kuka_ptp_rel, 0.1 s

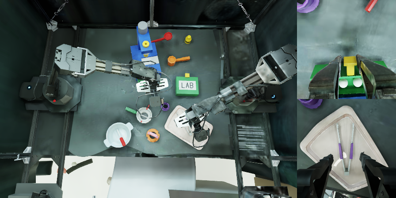R joints 25 4 31 1 55 -85, -141 -175 52, -2 -1 -100, 36 -93 1, 50. L joints 2 31 -6 -1 64 80, 16 -3 31, -1 -1 -100, -18 98 -1, 20. Camera -300 20 983, 27 -1 -96, 1 -100 1

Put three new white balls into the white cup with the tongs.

R: GRIP(51.1)
L: PTP_REL {A1 -0.54, A2 0.18, A3 -0.31, A4 0.00, A5 0.14, A6 -0.55}
L: GRIP(7.0)
